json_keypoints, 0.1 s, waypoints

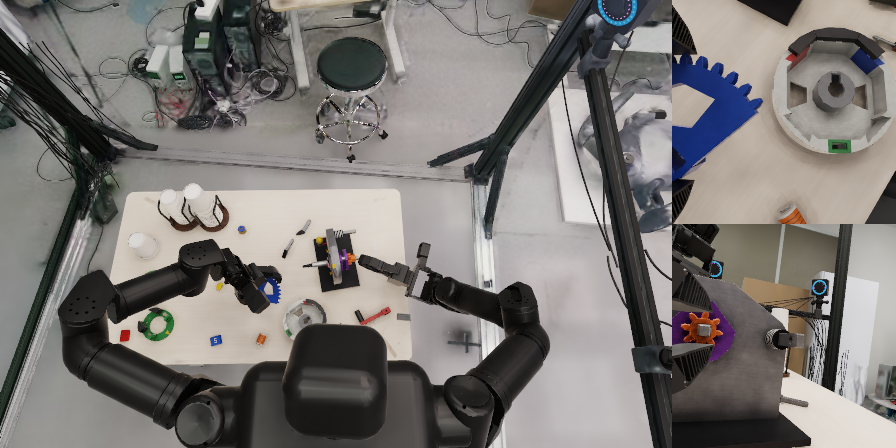R 414 -82 88, 37 93 8, 13 4 -99, 25. L 322 213 69, -6 -28 -96, -59 78 -19, 89. Camera 48 -5 1288, 38 0 -93, 0 -100 -1
{"right": {"points": [369.2, -192.9, 78.3, 410.7, -82.8, 110.9, 416.4, -80.9, 66.0]}, "left": {"points": [329.0, 246.9, 183.9, 290.0, 256.2, 58.3, 354.5, 170.6, 79.4]}}

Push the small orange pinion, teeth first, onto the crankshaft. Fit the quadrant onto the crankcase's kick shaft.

{"right": {"points": [362.4, -207.2, 80.4, 400.8, -96.8, 124.7, 413.2, -95.6, 55.9]}, "left": {"points": [331.0, 235.3, 204.2, 307.6, 217.1, 83.0, 345.1, 163.9, 102.9]}}
